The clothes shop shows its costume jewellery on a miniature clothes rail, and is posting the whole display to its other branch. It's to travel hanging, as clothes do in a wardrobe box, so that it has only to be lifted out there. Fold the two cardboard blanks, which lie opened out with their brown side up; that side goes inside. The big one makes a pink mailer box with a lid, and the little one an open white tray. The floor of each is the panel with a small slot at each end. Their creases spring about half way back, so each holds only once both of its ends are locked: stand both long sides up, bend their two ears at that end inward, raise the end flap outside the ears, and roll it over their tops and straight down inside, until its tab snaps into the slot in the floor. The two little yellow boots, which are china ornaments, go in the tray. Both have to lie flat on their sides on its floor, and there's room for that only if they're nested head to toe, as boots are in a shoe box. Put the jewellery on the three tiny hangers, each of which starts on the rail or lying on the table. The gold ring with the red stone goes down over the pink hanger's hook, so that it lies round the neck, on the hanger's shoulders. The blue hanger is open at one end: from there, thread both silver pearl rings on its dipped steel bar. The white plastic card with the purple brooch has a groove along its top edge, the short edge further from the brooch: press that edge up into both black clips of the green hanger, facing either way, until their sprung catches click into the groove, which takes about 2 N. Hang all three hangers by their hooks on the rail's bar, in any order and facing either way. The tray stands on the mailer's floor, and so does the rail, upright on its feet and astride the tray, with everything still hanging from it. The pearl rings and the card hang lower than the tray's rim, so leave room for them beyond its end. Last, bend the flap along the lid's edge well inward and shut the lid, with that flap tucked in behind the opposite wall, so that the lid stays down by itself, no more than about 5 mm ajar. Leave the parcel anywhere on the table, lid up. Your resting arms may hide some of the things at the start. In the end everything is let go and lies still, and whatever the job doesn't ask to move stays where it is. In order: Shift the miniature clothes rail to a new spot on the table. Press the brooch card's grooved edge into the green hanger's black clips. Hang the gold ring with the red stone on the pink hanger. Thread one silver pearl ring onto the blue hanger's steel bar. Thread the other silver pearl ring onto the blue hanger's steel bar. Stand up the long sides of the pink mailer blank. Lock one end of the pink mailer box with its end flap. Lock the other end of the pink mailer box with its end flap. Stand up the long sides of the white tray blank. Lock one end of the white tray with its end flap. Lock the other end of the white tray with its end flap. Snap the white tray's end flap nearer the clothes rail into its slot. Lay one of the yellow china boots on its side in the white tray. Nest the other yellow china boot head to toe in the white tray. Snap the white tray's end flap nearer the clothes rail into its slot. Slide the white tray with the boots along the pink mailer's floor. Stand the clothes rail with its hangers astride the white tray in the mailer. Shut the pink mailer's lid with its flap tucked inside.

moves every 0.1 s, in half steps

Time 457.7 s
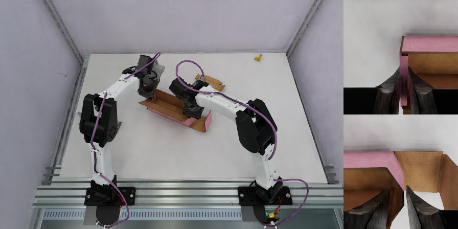C560 R519727376518591538588502453022 L468726403517589542590503456009

R511506493499500495495 L523504481493506496492
R510504494499500497492 L525504480493506496492
R510504494499500497495 L523504481493506496492
R512506491499500497492 L524504482493506496492
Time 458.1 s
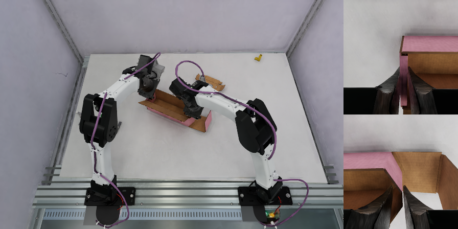C560 R519727376519590538588501453014 L468726403517589542590503456009

R513506489499500497495 L524504482493506496492
R513506489498500496487 L523504481493506496492
R512506488498500499489 L523504481493506496492
R512506488497500498490 L523504481493506496492
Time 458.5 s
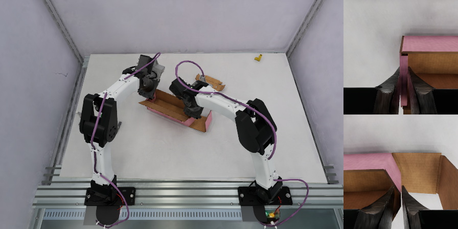C560 R519727377520590539588501453009 L469726403518589542590503456009

R511506485497500498491 L523504481494506499492
R510506483494500499494 L520504482494506499492
R511506481494500499500 L516504484496504500492
R511506481494500499500 L516504484496506500492
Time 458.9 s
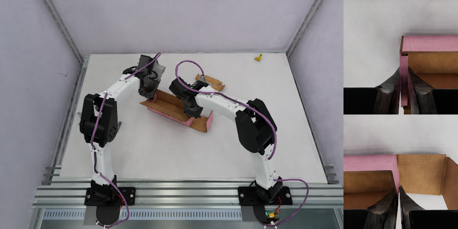C560 R519727378519589541588502453003 L470726402519589541590502456008

R509506480494500499500 L516504484496506500492
R507506483494500499497 L513504486496504500492
R506506485494500499497 L511504485
R506506485494500499497 L511504485496504500492
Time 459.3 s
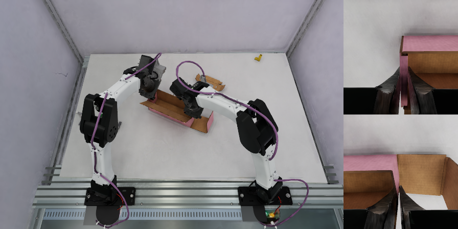C560 R519727377519589541588503453003 L470726402519589541589501455009

R506506485494500499497 L510504487496504500492
R505506487494500499497 L510504487495504501492
R505506487494500499497 L510504487
R504506489494500499497 L509504489
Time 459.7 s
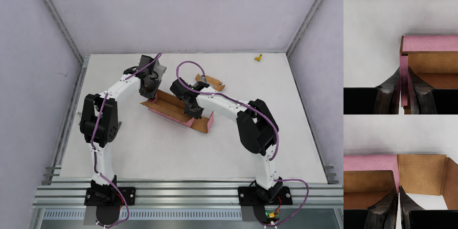C560 R520727377519589541588503453003 L471726402520589541589501455008

R504506489494500499497 L508504486
R504506489494500499497 L507504488
R504506489494500499497 L507504488
R504506489494498499497 L507504488
R504506489494500499497 L507504488
R504506489494500499497 L507504488
R503506488494498499497 L507504488
R504506489494498499497 L507504488
R504506489494498499521 L507504488
R504506489494500499521 L507504488
R502506489494498499519 L507504488
R489492510 L507504488
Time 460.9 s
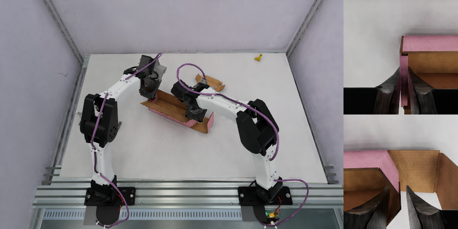C560 R522729374521591536588498453023 L471726402520589541589501455009

R489490515505500503500 L507504488
R489490515505500503500 L507504488
R489490515505500503500 L507504488
R489464515505500503500 L507504488
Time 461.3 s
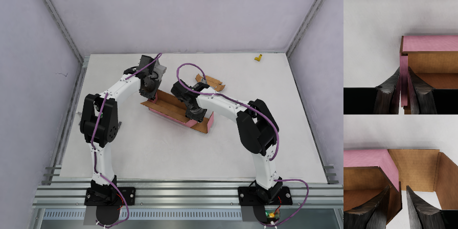C560 R522728373521591535588498453023 L471726402520589541589501455009

R491440516508500502500 L507504488
R492418514508500502500 L507504488
R497410510 L507504488
R512412503507502504500 L507504488
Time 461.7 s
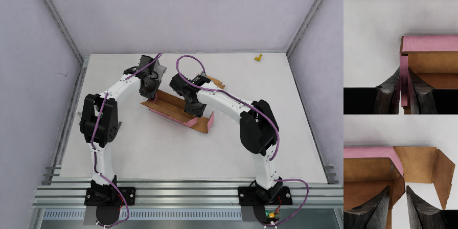C560 R520718375520591536589499454023 L471726402520589541589501455009

R524414498509502508500 L507504488
R549428484513500517487 L507504488
R568432479518500524487 L507504488
R558452488517500522490 L507504488
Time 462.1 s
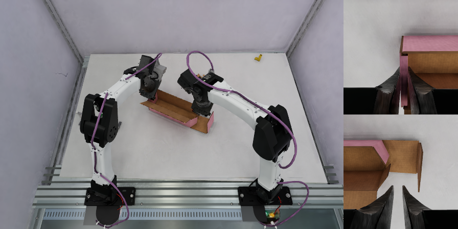C560 R528709369516592537589503454012 L471726402520589541589501455009

R550466497523500528500 L507504488
R543484502527500530500 L507504488
R535504500521500524500 L507504488
R544496500526502527494 L507504488
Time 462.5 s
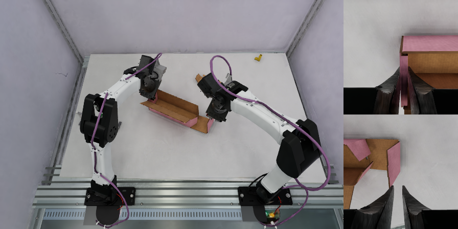C560 R538708364508591541588512454010 L471726402520589541589501455009

R538488506535500532494 L507504488494502499492
R531498507529500526500 L507504488494502499492
R522516513531502534496 L506504490494502499492
R505532526538500543500 L506502490493502496492
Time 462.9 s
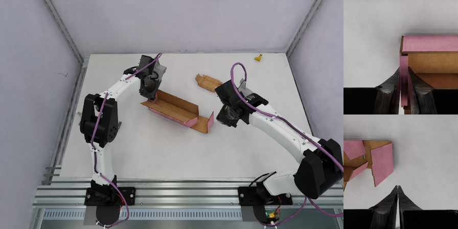C560 R546710360499588548585526455000 L471726402520589541589501455009

R505570524538500550500 L504502489493502496492
R498568527539500553500 L507502488493504496492
R481528544542500548500 L510502487491504495492
R467512557542498543500 L510502487492504493492
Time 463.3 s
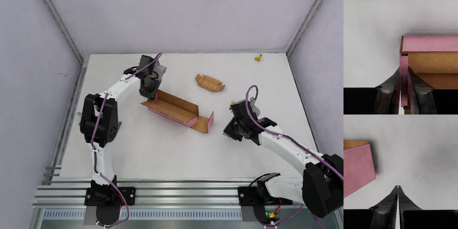C560 R551725355487585551579540454000 L471726402520589541589501455009

R463502559542498539500 L510502487492504493492
R469506554538498534500 L509502489491504492492
R476500544530500527500 L509502489492504493492
R478494545530502524500 L509502489492504493492
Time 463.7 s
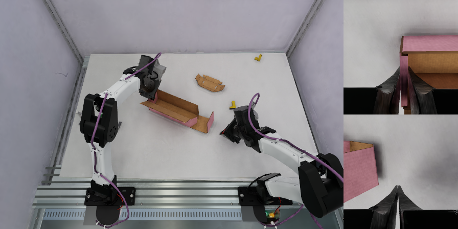C560 R547730358475577559573555460000 L471726402520589541589500455009

R479494543526502522500 L510502487492504493492
R483500537525504521500 L510502487491504495492
R485500533520504521500 L510502487491504495492
R488496532521506519500 L510502487491504495492
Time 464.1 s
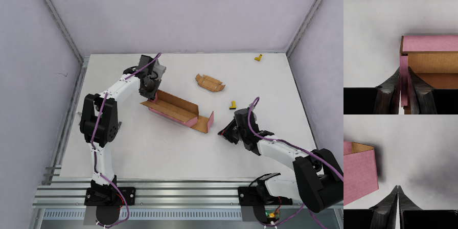C560 R546733359471573561571559462000 L471726402520589541589500455009

R487494534521506519500 L510502487492504493492
R489496531519506518500 L510502487492504493492
R490492529518504517500 L510502487491504495492
R493484528517504515500 L510502487493504496492
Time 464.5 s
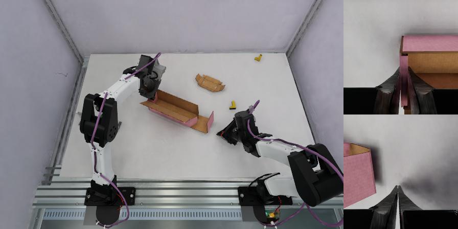C560 R545736360468571563568563463000 L471726402521589540589500455009

R493478528518504513500 L510502487493504496492
R494480526516504512500 L510502487493504496492
R496482523513506510500 L510502487493504496492
R498486520511506509500 L510502487493504496492
